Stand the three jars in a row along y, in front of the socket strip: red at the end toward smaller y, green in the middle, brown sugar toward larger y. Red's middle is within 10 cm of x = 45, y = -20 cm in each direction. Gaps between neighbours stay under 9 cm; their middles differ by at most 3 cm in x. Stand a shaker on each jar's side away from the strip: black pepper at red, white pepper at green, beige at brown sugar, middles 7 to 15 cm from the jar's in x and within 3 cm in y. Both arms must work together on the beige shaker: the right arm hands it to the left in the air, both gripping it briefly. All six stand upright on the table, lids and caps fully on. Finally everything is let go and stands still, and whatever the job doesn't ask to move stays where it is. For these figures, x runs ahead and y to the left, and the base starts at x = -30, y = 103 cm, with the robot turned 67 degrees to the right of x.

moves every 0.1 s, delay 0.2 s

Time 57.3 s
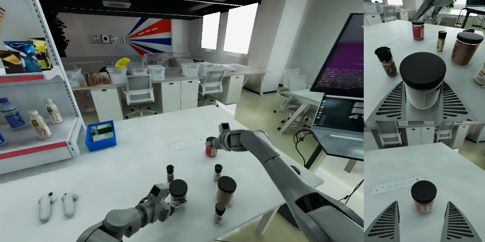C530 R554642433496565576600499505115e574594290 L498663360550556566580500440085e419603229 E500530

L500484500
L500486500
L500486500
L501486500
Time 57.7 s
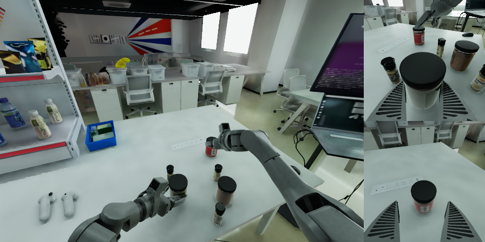C530 R554642433496565576600499505115e574594290 L498655360550556566580500440085e418603229 E500530

L501488500
L501490500
L501492500
L501493500
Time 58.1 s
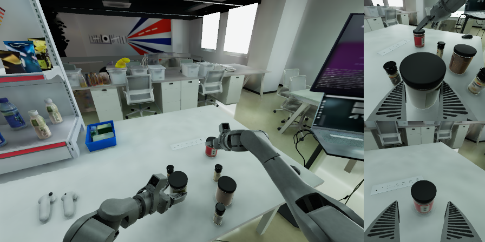C530 R554642433496565576600499505115e574594290 L497650360550556566580500440085e418603229 E500530

L501493500
L501493500
L501493500
L501495500
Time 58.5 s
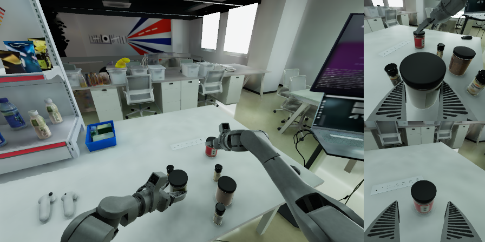C530 R554642433496565576600499505115e574594290 L498648360550556566580500440085e418603230 E500530

L501497500
hold
hold
L502486505
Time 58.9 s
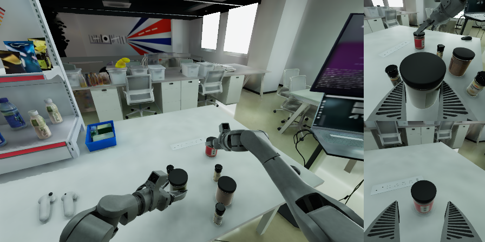C530 R554642433496565576600499505115e574594290 L498647360550556566580500440085e418603231 E500530

L503473511
L507472523500499499490
L510478530500498499490
L510481532501497500490
L509485535
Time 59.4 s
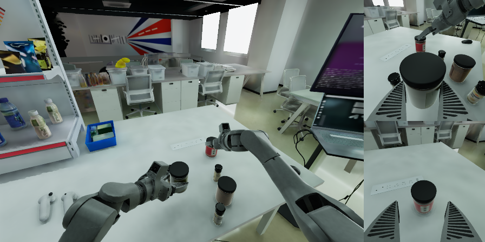C530 R554642433496565576600499505115e574594290 L499639366549556566580499440085e420604239 E500530

L509490537501497500490
L508492538501497500490
L509494537500497500490
L508495538500497500490
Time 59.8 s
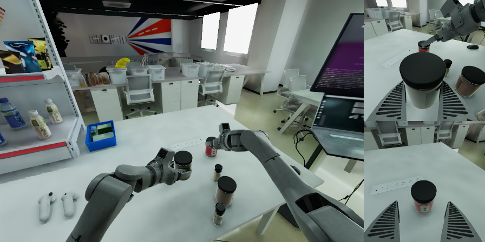C530 R554642433496565576600499505115e574594290 L503635377548556568582499443085e425606252 E500530

L510495538501497500490
L510496538
L511496538501498500490
L510496539501497500490
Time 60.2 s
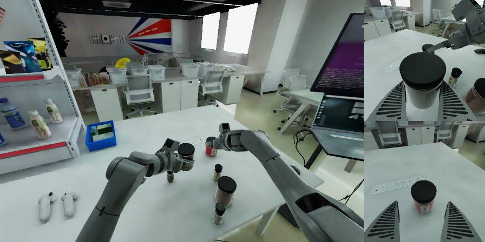C530 R554642433496565576600499505115e574594290 L508634393545556569584499446085e432605266 E500530

R504499500 L511498538501497500490
R508498500 L511500538
R509498500 L511501537501498500490
R510498500 L510505536502497500490
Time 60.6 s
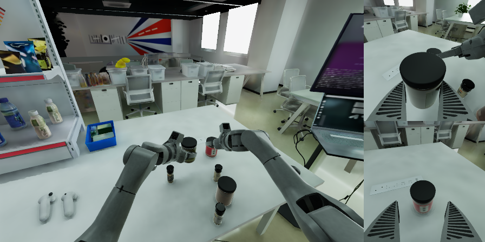C530 R556642433497565576600499505115e574594290 L512635407543557570586498449085e439602277 E500530

R512497500 L511509535502497500490
R513497500 L511511533
R514497500 L510515530501499501490
R516497500 L508520527501498501490
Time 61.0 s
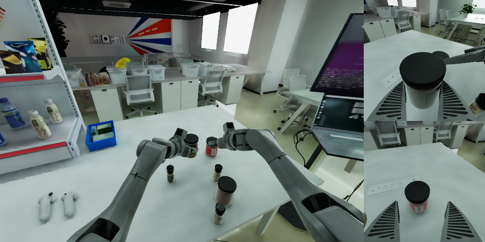C530 R561641433497565576600499505115e577594290 L515639421540556572588499452085e444597286 E500530

R516497500 L508523524
R516497500 L506524518
R515497500 L503523512
R513497500 L502521508
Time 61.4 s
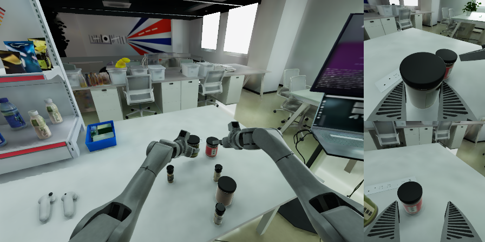C530 R567640433497565576600499505115e581593290 L519649430539557573588499453085e449592293 E500530

R510498500 L502516507501499500490
R506499500 L501509506
R506498500 L501507504
R507498500 L500507503
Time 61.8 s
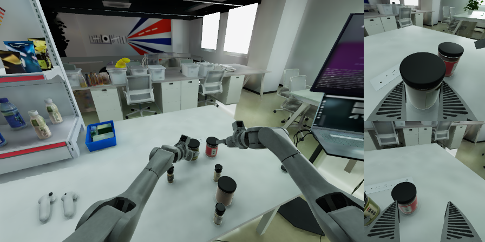C530 R572639433497565576600499505115e584592290 L519658433538556573589499454085e450590296 E500530

R507499500 L500506502
R505499500 L500504502
R505499500 L501503502
R505499500 L501504502
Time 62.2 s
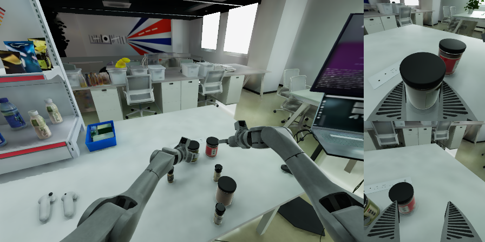C530 R575638433497565576600499505115e585591290 L519662433538556573589499454085e451589297 E500530

R505500500 L501503502
R504500500 L500503502
R503500500 L500501502
L501499502501500500533
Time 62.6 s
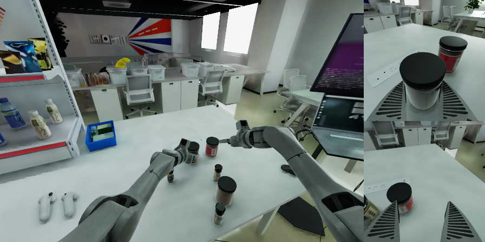C530 R576638433497565576600499505115e586591290 L519664434538556573589499454085e451588298 E500530

L501498501500500500533e497497503
L500499501500500500527e497497503
L496501501500499501505
L498502500
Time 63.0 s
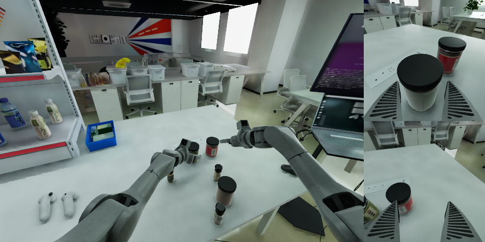C530 R577638433497565576600499505115e587591290 L520664434539556573589499454113e451587299 E500530

L501502498
L499502499
L499502499
hold
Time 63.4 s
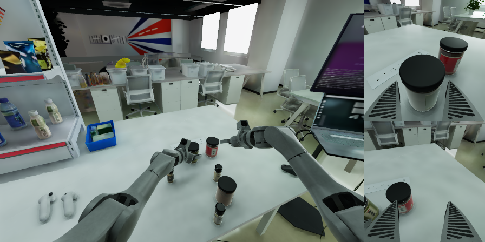C530 R577638433496566575600499505115e587591290 L520663434538556574589500455115e451587299 E500530

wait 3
L496488492
L492475484
L494482487
L491485485
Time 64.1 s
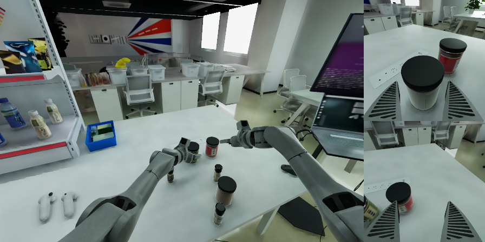C530 R577638433496566575600499505115e587591290 L519662433538556574589500455115e450589297 E500530

L488479481
L486475478500501499500
L491485484
R492500495500498500500 L488488483500501500500
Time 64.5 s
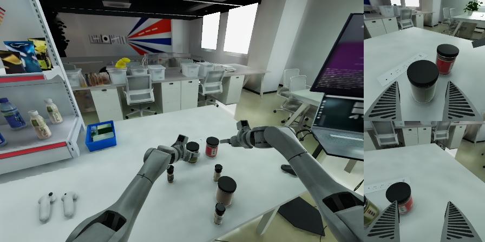C530 R577638433496565575600499505115e587591289 L515651426538556574589500454115e445596289 E500530

R485500490501496500500 L485484477
R480503486501495500500 L482482474500502500500
R487504489500497500500 L489489482
R482503487500496500492 L485492482
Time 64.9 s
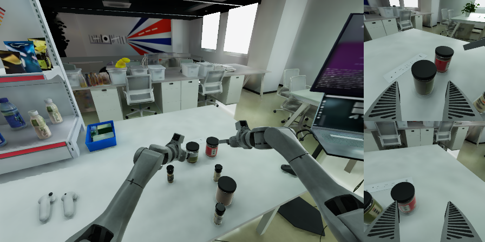C530 R573637431494565576600499509115e588592288 L510644418540556573588499453115e440599282 E500530

R475503483501494500492 L482491476500502500500
R471505479501492500500 L479490471500503500500
R480505485500495500500 L485495481
R479505485500495500494 L485497481500502500500
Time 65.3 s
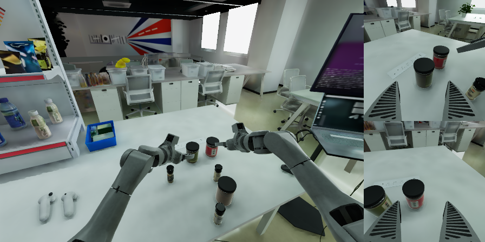C530 R565637426488563576599500515107e589594283 L504640409542556572587499450115e433602275 E500530

R473505481500493500494 L481495475500503500500
R468506478500492500500 L477495471500503501500
R479505485500495500500 L485498479
R478505484501495500495 L485498479500502500500
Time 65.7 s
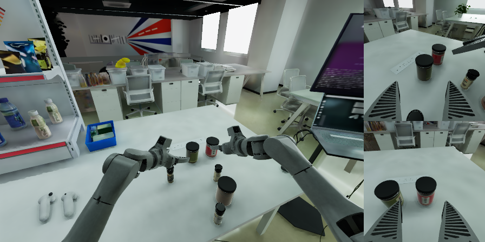C530 R556638420482563576597500523101e590596279 L497637400544556571585500447115e426602268 E500530

R472504481501493500495 L482495474500503499500
R468506478501492500500 L478495471500504500500
R480504485501495500500 L486497480
R480504485500495499495 L486497480500502501500
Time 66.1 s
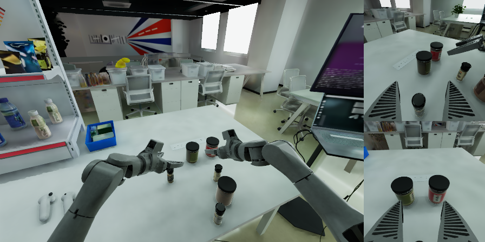C530 R548639415476562575595500530096e591598275 L491636392546555569584499445115e419602260 E500530

R474504482501493499495 L483494475500503500500
R470505478501492500500 L479495470500504500500
R481504485500495500500 L487497480
R480504486500495500494 L488497480500502500500
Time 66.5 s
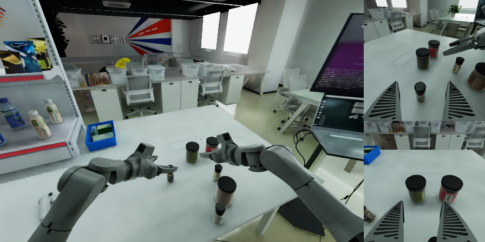C530 R538639409470560574593500538091e592599272 L483634383548556567581499442115e412600252 E500530

R473504481501494500494 L483492475501503500500
R470504478501493500500 L480493470501504500500
R480504485501495500500 L489497479500503500500
R480503486501495500495 L489498479500503500500
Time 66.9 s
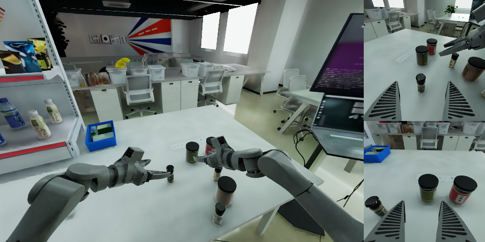C530 R528640402463559571589501546085e593600269 L475631373551556565579499439115e406596241 E500530

R473503481501493500495 L483493475501503500500
R469503479501492500500 L481494470500504501500
R481503486501495500500 L490497479500503500500
R481503486501495500494 L489497480500503500500
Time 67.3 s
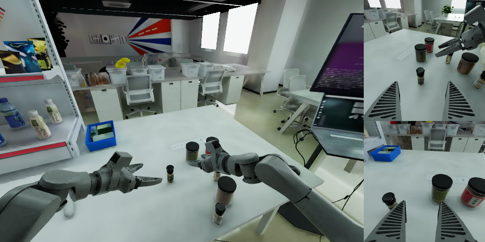C530 R518640395456558569585501553081e594600267 L468629363553556564577500436115e402592230 E500530

R474504481501494500494e495504494 L484493474500503500500
R471503480501493500500e494505494 L483494472500504500500
R478503484500495500500 L490497479500503500500
R482502487500496500495 L491498483500502500500
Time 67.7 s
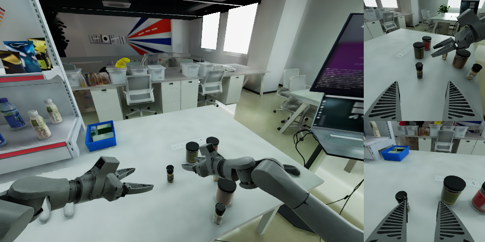C530 R510641390451557566580500560075e594601265 L461627354556556561574499433115e399587221 E500530

R483503487500496500495 L491495484
R484502488501496500500 L492496486501502500500
R487501491501497500500 L495497488
R489502492500497500500 L495497490500502500500
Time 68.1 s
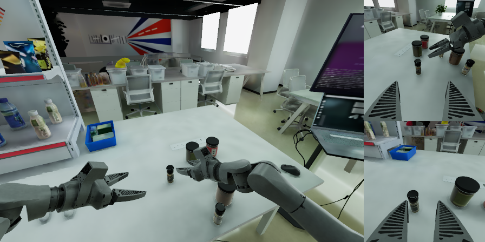C530 R503641385447557563577500564070e593602264 L456626347557556560573499431115e398583213 E500530

R491501493 L496497492
R493500495 L497497495
R493500495501498500500 L497498495
R493502494 L498497495
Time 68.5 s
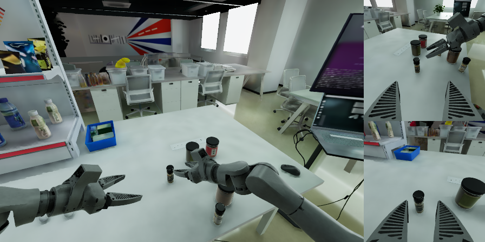C530 R500642383445556562575501566070e592602264 L454626344558557559572499430115e398581210 E500530

R494502495 L498497495501501499500
R494501495500498500500 L498497495
R495501496 L498498497
R498501498 L500498499e497496499
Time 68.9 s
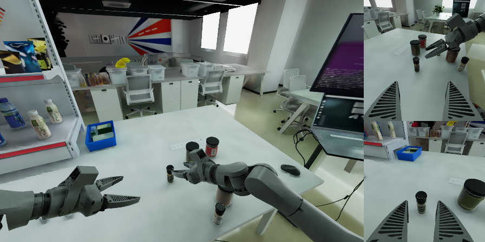C530 R498642382444556561574500568070e592602264 L453625342558556559571499430115e399580208 E500530

R499501498 L501498500e497496500
R499502498
R499502498
R499501498 L499498501
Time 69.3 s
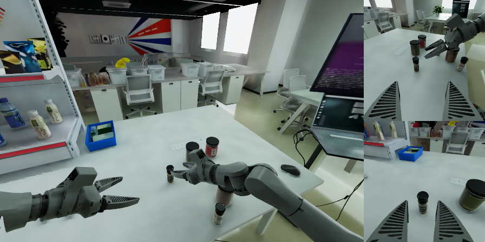C530 R497642381443556560573501568070e593602264 L453625341559556558571499430115e398579207 E500530

R499501499
hold
hold
hold
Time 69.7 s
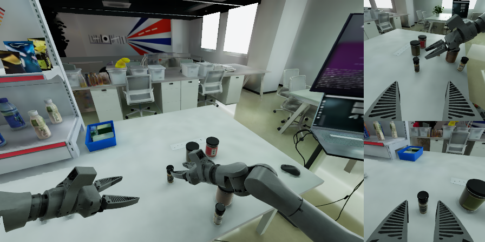C530 R497642381443556560573500568070e592602264 L452625341559556559571499430115e398579207 E500530

hold
R494511505
R489522511
R487526516
R487526518
R488523516
R488523517
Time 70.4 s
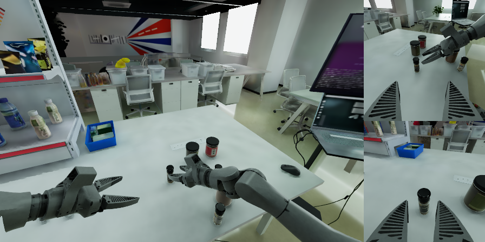C530 R492652385443556560573500569070e588603265 L452625341559556559571499430115e398579207 E500530

R487525517
R491516512
R493510510
R493511510
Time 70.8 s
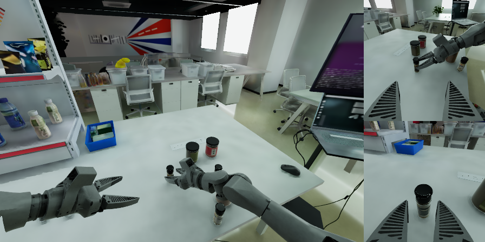C530 R487662390443556560573500569070e581604269 L452625341559556559571499430115e398579207 E500530

R496507506501501500460
R499500503501501500460
R501500501500500500465
R500501500500500500476
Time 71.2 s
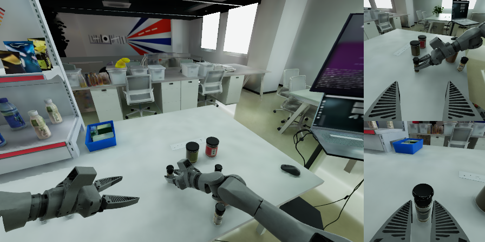C530 R485665393443555561573500568045e578604270 L452625341559556559571499430115e398579207 E500530

R500501500500500500476
R501500501500500500476
R501490501
R501480500
R501472503
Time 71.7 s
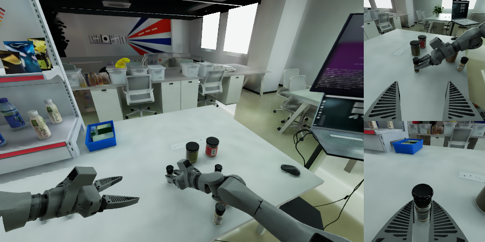C530 R485665392443556561573500568040e578604270 L452625341559556559571499430115e398579207 E500530

R501472503e499499502
R501482503e497500501
R498494499
R499498499
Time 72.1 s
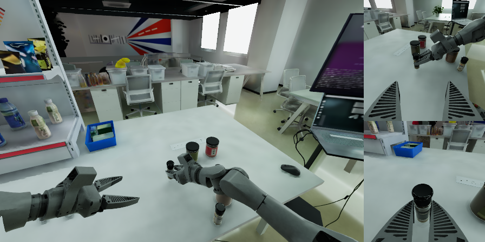C530 R486656393444556561573499568040e579604271 L452625341559556559571499430115e398579207 E500530

R499497500
R500498500
R500498501
hold
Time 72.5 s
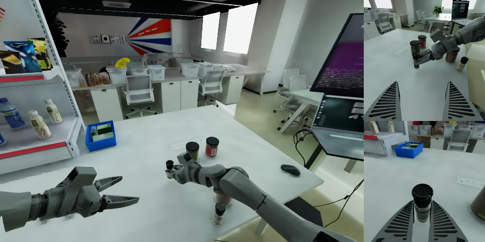C530 R485656393443556561573500568040e579604271 L452625341559556559571499430115e398579208 E500530

hold
R514498506500501500490 L514503502499502501500
R528496511500502500490 L528505504499503502500
R521498508 L518502505
R520499507 L516503506499500502500
R527498510499502500490 L525507506498501502500
R536498515500503500490 L530505507499502503500
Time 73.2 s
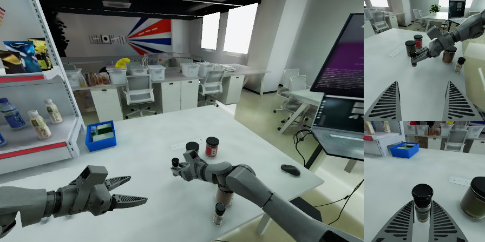C530 R493655396444556562574500567040e582603271 L461626342560557556569499427115e397580212 E500530

R535498513500502500490 L529505509499502504500
R536498514500503500490 L530504509499501503500
R535498514 L529503510500501503500
R521500508 L516501508
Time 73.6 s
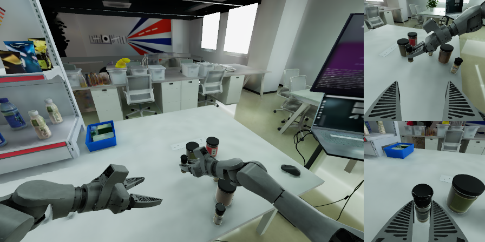C530 R504653400446555563576500565040e587601272 L473630343560560552567498425115e396583220 E500530

R523498510500502500490 L515501508500501502500
R529496512 L525505507499501503500
R536496516500503500490 L528504510499501503500
R522498510e502498501 L515500509
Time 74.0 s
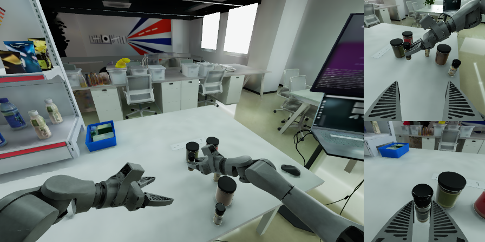C530 R516653405447556564577500563040e591599272 L485632345560562550565498424115e397587231 E500530

R521497510 L515500510500500502500
R528500510499502500490 L525505508499501503500
R537498515500503499490 L528503512500501503500e510507538
R521497510 L514500511e504502524
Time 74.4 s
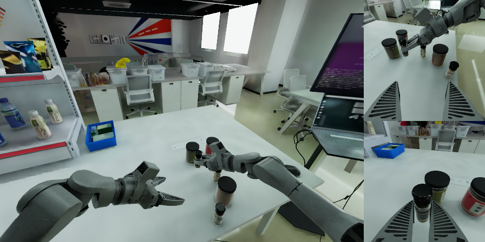C530 R527652409449556565579500562040e593598273 L496634347560565547563498422115e400591241 E500530

R522498510500502501490 L516501509500501502500
R529498513500502501490 L526506506498502502500
R537498516501503500490 L530503510499501502500
R523497511 L516500510
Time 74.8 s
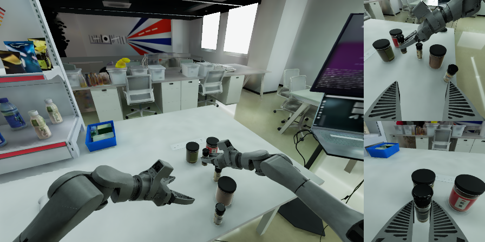C530 R537652413451556566580500560040e596596274 L506636349559567544561499420115e404593253 E500530

R522501510 L517500510500501502500
R529504513500502500490 L525505508499501503500
R537506516500503499490 L531503510499501502500
R522503510 L514500511
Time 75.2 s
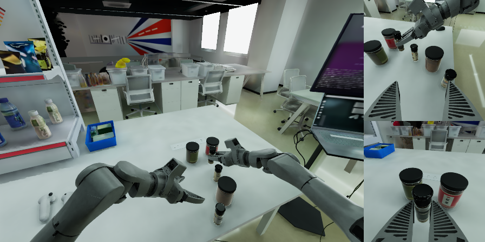C530 R548652417452556568582500558040e597594276 L516638350559569542559498419115e409595263 E500530

R518509509 L514500512501501503500
R520517509500501500490 L526505506499502503500
R522518510 L527503510500502503500
R513512507 L517500510
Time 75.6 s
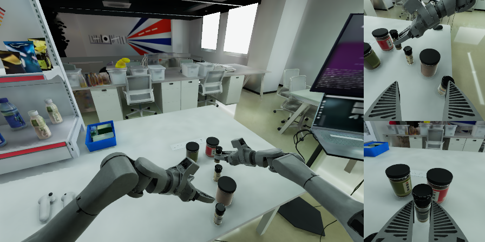C530 R558655422454556569583500556040e597593279 L526640352558571539557498418115e413592275 E500530

R506509504 L515500507
R501509502500501500490 L515502504500501501500e510493518
R500509501 L513502505500501502500e507490520
R501508501 L510498509
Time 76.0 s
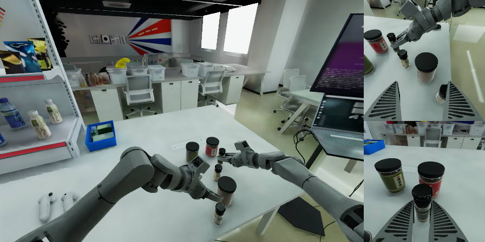C530 R563660424454556569584500555040e595592282 L535642354558573537555499417115e418591283 E500530

R501507501 L509498507
R500505500 L509499503500501501500
R500504500 L507499503e500489514
R500504500 L505500503e497486514
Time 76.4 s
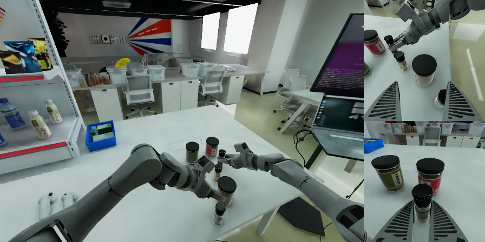C530 R563663424455556570584500554040e593593283 L539642355557573537555499416115e421589288 E500530

R500504501 L502499508
R500504501 L503499506
R500504500 L505499502
R499502500501500500531 L504499502e498490510
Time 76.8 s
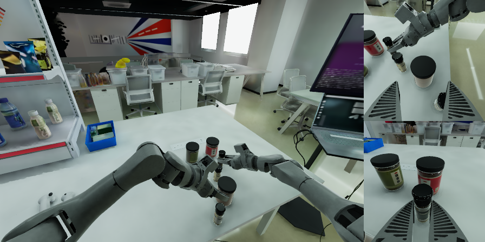C530 R564665424455556570584500554040e592593283 L541643356557574536554499416115e421586292 E500530

R499501500500500500531 L502499502e497490509
R500503499500500500524 L496497508
R501503499500500500505 L498498504
R501502499 L499498503
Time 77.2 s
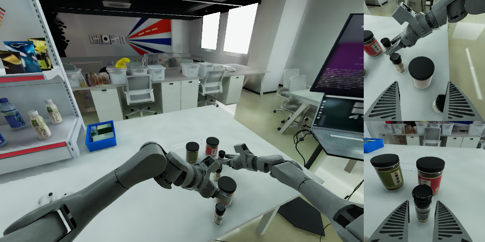C530 R563665424455555570584500554066e592593283 L542643355557574536554499416115e421584294 E500530

R500502499 L499498503
L499499502
hold
hold
